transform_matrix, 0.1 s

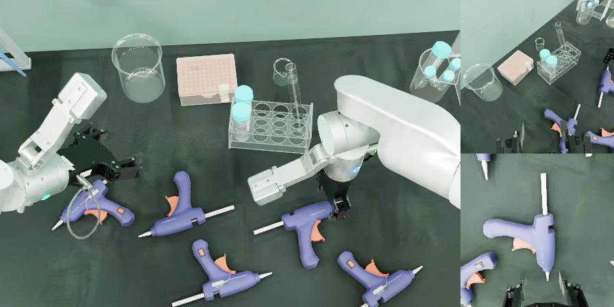R 461 -104 69, -3 -1 -100, 96 28 -3, 46. L 484 231 247, 56 -52 -65, -68 -74 0, 52. Camera 68 78 1071, 44 -1 -90, -2 -100 0
right matrix: -0.285 0.958 -0.033 0.461 0.959 0.285 -0.007 -0.104 0.003 -0.034 -0.999 0.069; gripper: 0.046
left matrix: 0.475 -0.677 0.563 0.484 -0.437 -0.736 -0.516 0.231 0.764 -0.001 -0.645 0.247; gripper: 0.052

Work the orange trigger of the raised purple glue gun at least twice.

right matrix: -0.284 0.959 -0.026 0.463 0.959 0.284 0.002 -0.102 0.009 -0.024 -1.000 0.102
left matrix: 0.475 -0.677 0.563 0.484 -0.437 -0.736 -0.517 0.231 0.764 -0.001 -0.645 0.247
